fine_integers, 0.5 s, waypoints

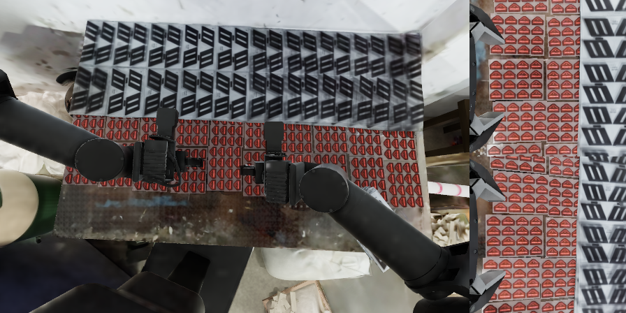R 376 -106 106, 19 9 -98, 39 -92 0, 106. L 295 138 107, 11 4 -99, 35 -94 0, 106. Camera 275 -50 751, 15 7 -99, 39 -92 0
37639,-10572,10617,-30189,-6065,-3221,10640,29508,13777,10719,-30653,-5574,-1757,10639

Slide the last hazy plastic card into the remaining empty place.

done
